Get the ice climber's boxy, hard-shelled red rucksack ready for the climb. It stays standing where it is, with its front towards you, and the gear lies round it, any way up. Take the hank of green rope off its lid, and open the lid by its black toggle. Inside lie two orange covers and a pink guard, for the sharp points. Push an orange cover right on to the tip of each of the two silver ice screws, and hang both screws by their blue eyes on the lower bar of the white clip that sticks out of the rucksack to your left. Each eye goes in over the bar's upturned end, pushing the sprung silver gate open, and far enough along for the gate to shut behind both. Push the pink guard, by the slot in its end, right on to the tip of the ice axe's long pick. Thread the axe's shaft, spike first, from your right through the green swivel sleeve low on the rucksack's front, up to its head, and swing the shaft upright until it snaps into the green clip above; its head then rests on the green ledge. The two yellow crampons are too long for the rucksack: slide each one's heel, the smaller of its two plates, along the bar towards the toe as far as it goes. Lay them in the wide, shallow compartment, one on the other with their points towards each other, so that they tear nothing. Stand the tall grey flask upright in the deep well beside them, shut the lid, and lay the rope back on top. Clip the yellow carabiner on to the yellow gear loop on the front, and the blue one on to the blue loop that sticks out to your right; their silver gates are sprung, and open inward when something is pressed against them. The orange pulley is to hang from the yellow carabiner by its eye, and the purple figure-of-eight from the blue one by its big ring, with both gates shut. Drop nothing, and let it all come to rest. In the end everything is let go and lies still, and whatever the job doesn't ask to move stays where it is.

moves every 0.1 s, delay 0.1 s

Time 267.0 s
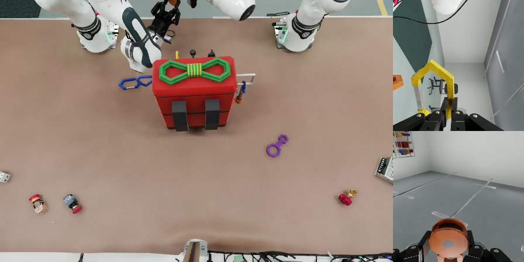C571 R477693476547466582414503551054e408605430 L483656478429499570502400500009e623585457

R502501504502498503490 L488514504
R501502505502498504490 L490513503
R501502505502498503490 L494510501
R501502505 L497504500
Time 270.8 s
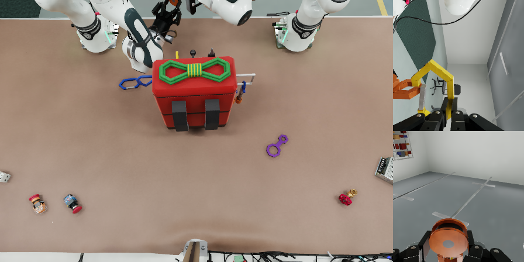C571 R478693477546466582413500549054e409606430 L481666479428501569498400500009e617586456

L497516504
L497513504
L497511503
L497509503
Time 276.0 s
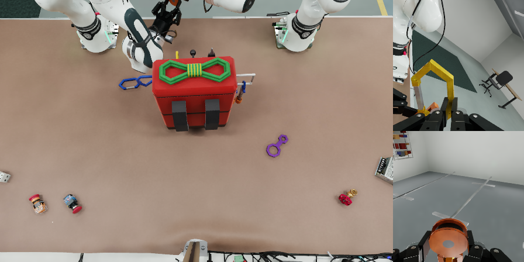C571 R478693477546466582413500549054e409606430 L479670477423519561535432565009e622585459

L501497502
L501499501
hold
hold
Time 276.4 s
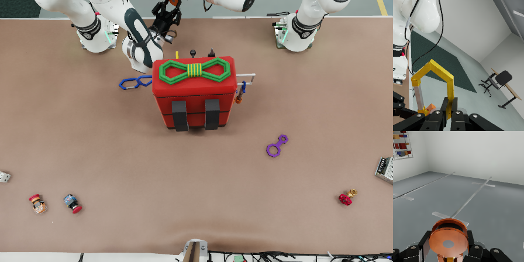C571 R478693477546466582413500549054e409606430 L479669478423519562536433565009e622585459

hold
hold
hold
hold
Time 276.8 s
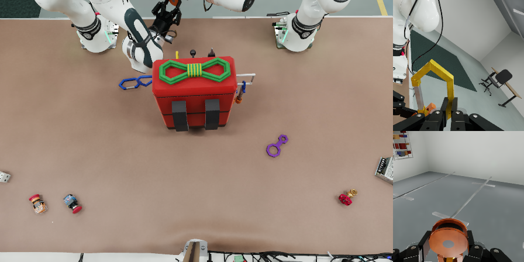C571 R478693477546466582413500549054e409606430 L479669477424519562536433565009e622585459

hold
hold
hold
hold
R500499501500501500524
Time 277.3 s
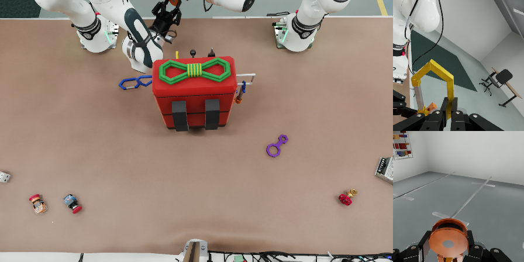C571 R478693477546466582413500549054e409606430 L479669477424519562536433565009e622585459

R500499501500501500524
R500499501500501500524
R500499500500501500517
hold
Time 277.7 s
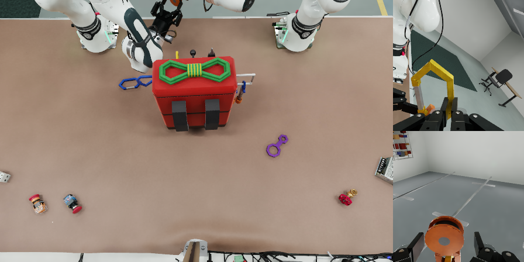C571 R477693477546466582413500549078e409606430 L479669477424519562536433565009e622585459

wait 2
R502501499
R502501499
R502501499
R502501499
R502501499
R496505488
R489510476
R483514466
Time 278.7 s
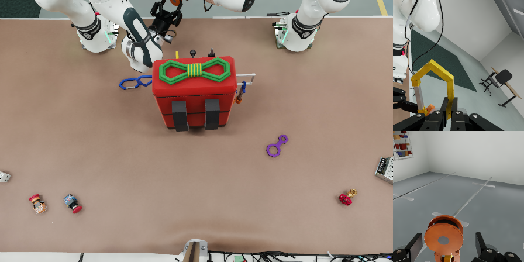C571 R477693476547466582413500550078e408606429 L479669477424519562536433565009e622585459

R477517461
R470522468497495498500
R464526477493492497500
R448537492482486494500
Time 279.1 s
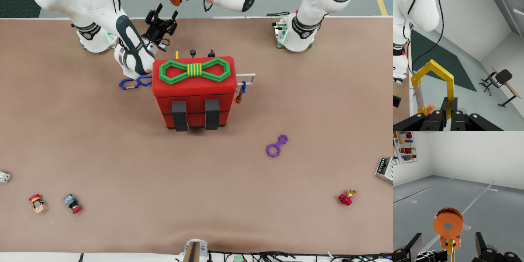C571 R470697467548470582414501551078e406606426 L479669477424519562536433565009e622585459

R436546503473481491500
R428551505467477489500 L489500497500498498491
R427550502464475487500 L478500494500497495491
R429547494462474486500 L464503484498492485491
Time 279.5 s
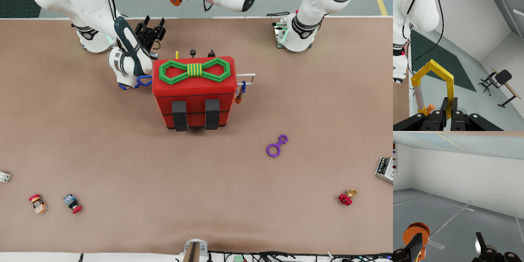C571 R452711467532490594408520534078e404606426 L479668477424519562535432565009e622585459

R430545488462473485500 L453507476497488476491
R433541480463472484500 L450509469496483471491
R435539473464472484500 L451509465495481470491
R440536464465471484500 L458512461495479472491
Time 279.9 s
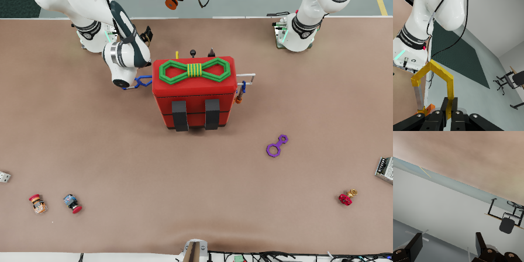C571 R430729461506530595409541493078e397599433 L468669469425543550506429570009e617586459

R444534457466470484500 L464513459495479475491
R450529450467468484500 L472514458495479478491
R455525445468467484500 L477514458495479480491
R463519440470466484500 L481512457494479481491
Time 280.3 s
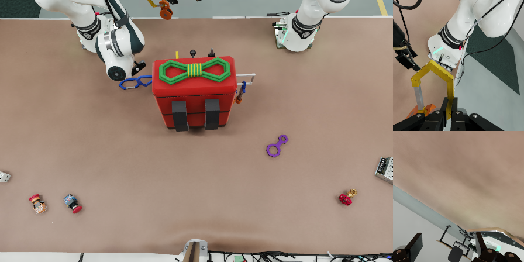C571 R414740447487562577425545452078e390593440 L461672457432566532472437573009e611587459

R468513438471465485500 L484511455494479483491
R475506435472463486500 L487511451494478483491
R480502434472462487500 L488512447493477483491
R487495435474461488500 L491514444493475483491
